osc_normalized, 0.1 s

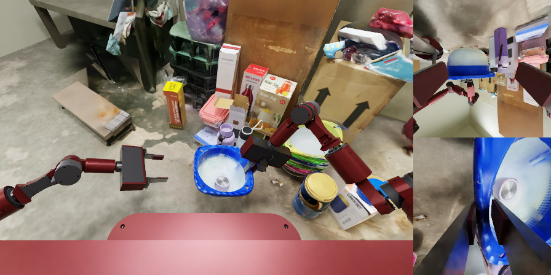R 488 -172 267, -10 38 -92, 4 92 38, 18. L 486 163 281, 24 -85 -47, 96 27 1, 92. Base. Camera 91 -2 928, 65 -1 -76, 0 -100 1

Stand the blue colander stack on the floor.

[0.016, -0.017, -0.280, -0.028, -0.014, 0.009, 1.00, 0.000, 0.000, 0.000, 0.000, 0.000, 0.000, -1.00, 0.000, 0.000, 0.000]
